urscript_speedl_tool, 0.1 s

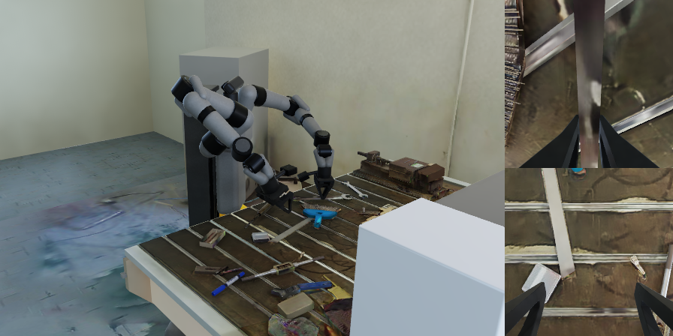R 95 667 1452, 38 87 32, 63 1 -78, 74. L 295 796 1837, -1 100 1, -10 -1 99, 16. Base. Camera 822, 0 34 94, 100 0 0

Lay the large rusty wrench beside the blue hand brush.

speedl(in_tool([0.000, 0.000, 0.000, 0.00, 0.00, 0.00]), a=5) # right
rq_move(44) # right
speedl(in_tool([-0.041, -0.027, -0.137, 0.07, -0.19, 0.03]), a=5) # left
rq_move(255) # left
set_base([0.000, 0.000, 0.00])
